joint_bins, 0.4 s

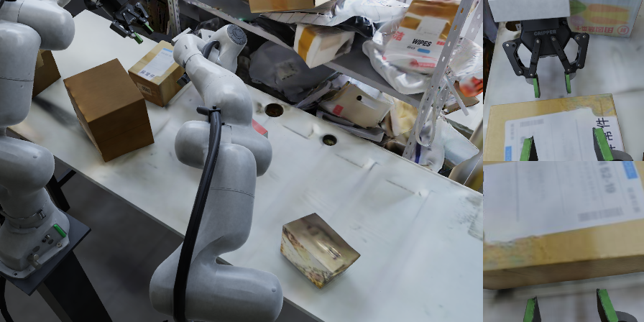R joints 26 69 20 -49 20 135 -71, 658 282 78, -1 61 -79, 100 1 -1, 51. L joints 17 42 16 -75 -54 82 130, 645 421 207, 0 -81 -59, -100 -2 3, 51. Camera -303 -552 1260, 51 32 -79, 54 -84 0

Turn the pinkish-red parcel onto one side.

119 99 129 81 140 146 147 148 122 123 128 122 132 130 100 149
